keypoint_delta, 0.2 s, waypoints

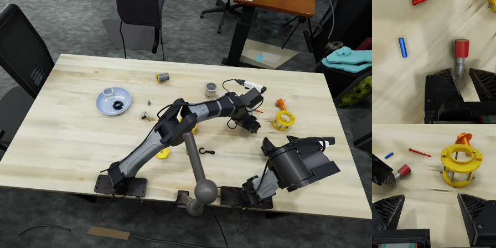R 418 785 389, -9 34 94, 100 1 9, 92. L 316 827 461, 51 86 6, 65 -34 -68, 31. Camera 846, 2 87 50, 100 -2 0

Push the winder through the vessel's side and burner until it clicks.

R500500500494501499503502500 L501501500494503506502498497
